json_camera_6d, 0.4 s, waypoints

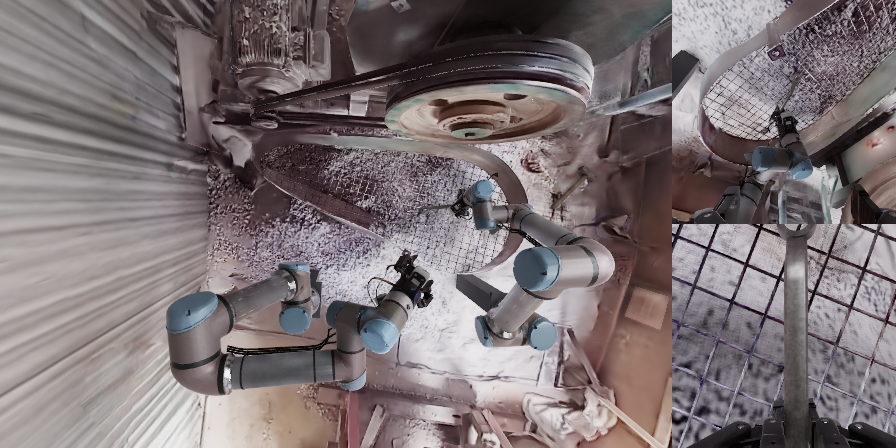R 606 -89 1416, 9 16 98, 6 98 -16, 19. L 264 135 873, 56 -41 72, -52 -85 -7, 87. Camera 1734, -2 9 -100
{"right": {"position": [0.606, -0.089, 1.416], "rotation": [0.994, -0.077, -0.081, 0.063, 0.984, -0.165], "gripper": 0.019}, "left": {"position": [0.264, 0.135, 0.873], "rotation": [-0.641, 0.335, 0.691, -0.522, -0.850, -0.072], "gripper": 0.087}}

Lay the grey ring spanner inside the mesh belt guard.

{"right": {"position": [0.604, -0.091, 1.398], "rotation": [0.994, -0.078, -0.081, 0.064, 0.984, -0.164], "gripper": 0.045}, "left": {"position": [0.264, 0.135, 0.873], "rotation": [-0.640, 0.336, 0.691, -0.523, -0.849, -0.072], "gripper": 0.088}}
